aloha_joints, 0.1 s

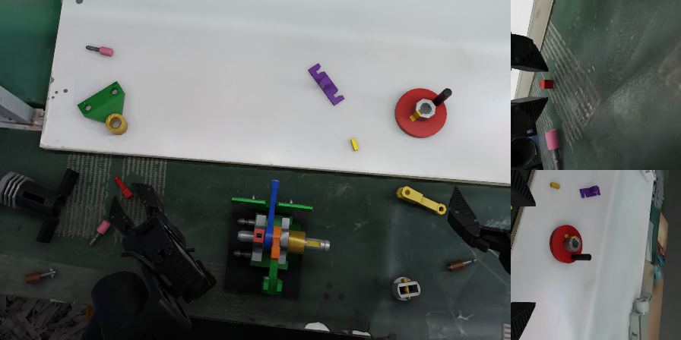R joints 29 -11 -34 -156 -6 69 43, 369 -335 116, 77 23 -60, 29 -96 0, 108. L joints 23 14 -20 -139 -132 -28 -91, 300 243 2, 53 52 -67, -69 72 1, 32. Camera 203 9 893, 18 2 -98, 9 -100 0
[0.403, 0.250, -0.352, -2.430, -2.305, -0.484, -1.584, 0.30, 0.501, -0.194, -0.598, -2.721, -0.104, 1.199, 0.748, 1.00]

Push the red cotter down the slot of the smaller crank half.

[0.392, 0.264, -0.348, -2.410, -2.291, -0.468, -1.579, 0.31, 0.501, -0.194, -0.598, -2.721, -0.104, 1.199, 0.748, 1.00]
